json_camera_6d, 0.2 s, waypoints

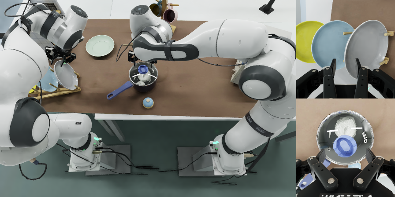R -27 -180 944, 2 44 90, 99 10 -6, 88. L -478 -185 895, -60 47 64, 76 11 64, 43. Camera 930, -1 -44 -90
{"right": {"position": [-0.027, -0.180, 0.944], "rotation": [0.115, -0.894, 0.434, 0.993, 0.096, -0.064], "gripper": 0.088}, "left": {"position": [-0.478, -0.185, 0.895], "rotation": [-0.234, -0.873, 0.427, 0.762, 0.108, 0.639], "gripper": 0.043}}

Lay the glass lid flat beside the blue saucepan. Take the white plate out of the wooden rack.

{"right": {"position": [-0.027, -0.167, 0.970], "rotation": [0.116, -0.893, 0.435, 0.993, 0.096, -0.067], "gripper": 0.088}, "left": {"position": [-0.494, -0.169, 0.914], "rotation": [-0.231, -0.873, 0.429, 0.765, 0.110, 0.635], "gripper": 0.043}}
